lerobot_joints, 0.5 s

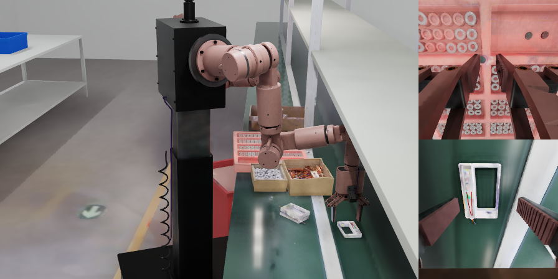R joints -81 100 138 -100 -6 104 70, 411 -448 30, 0 0 -100, -97 24 0, 78. L joints -115 -110 137 -80 -11 102 42, 392 131 66, -1 0 -100, -94 33 0, 23. Torso joints 181. Base. Camera -451 -1706 849, 28 90 -34, 96 -29 0
{"right_j1.pos": -80.7, "right_j2.pos": 99.7, "right_j3.pos": 137.8, "right_j4.pos": -100.4, "right_j5.pos": -5.8, "right_j6.pos": 104.4, "right_j7.pos": 69.7, "right_grip.pos": 96, "left_j1.pos": -115.4, "left_j2.pos": -109.9, "left_j3.pos": 137.0, "left_j4.pos": -79.5, "left_j5.pos": -10.6, "left_j6.pos": 102.4, "left_j7.pos": 42.3, "left_grip.pos": 28, "t1.pos": 180.6, "forward.pos": 0.0, "left.pos": 0.0, "turn_left.pos": 0.0}

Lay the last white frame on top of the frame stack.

{"right_j1.pos": -80.1, "right_j2.pos": 99.0, "right_j3.pos": 138.0, "right_j4.pos": -99.0, "right_j5.pos": -5.8, "right_j6.pos": 103.9, "right_j7.pos": 69.7, "right_grip.pos": 97, "left_j1.pos": -115.8, "left_j2.pos": -109.8, "left_j3.pos": 136.7, "left_j4.pos": -78.8, "left_j5.pos": -10.8, "left_j6.pos": 101.9, "left_j7.pos": 42.6, "left_grip.pos": 30, "t1.pos": 180.6, "forward.pos": -0.1, "left.pos": 0.0, "turn_left.pos": 0.0}
